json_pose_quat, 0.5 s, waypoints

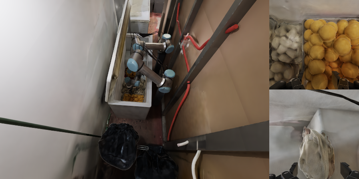R 405 -290 321, -27 -91 -31, 8 30 -95, 87. L 420 325 353, -17 13 -98, 1 99 13, 59. Camera 330 1027 1851, 3 -45 -89, -100 -7 0
{"right": {"position": [0.405, -0.290, 0.321], "rotation": [0.085, -0.114, -0.801, 0.582], "gripper": 0.087}, "left": {"position": [0.420, 0.325, 0.353], "rotation": [0.086, -0.001, -0.994, -0.065], "gripper": 0.059}}

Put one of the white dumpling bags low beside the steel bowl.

{"right": {"position": [0.383, -0.366, 0.296], "rotation": [0.084, -0.115, -0.801, 0.582], "gripper": 0.088}, "left": {"rotation": [0.087, -0.001, -0.994, -0.066]}}
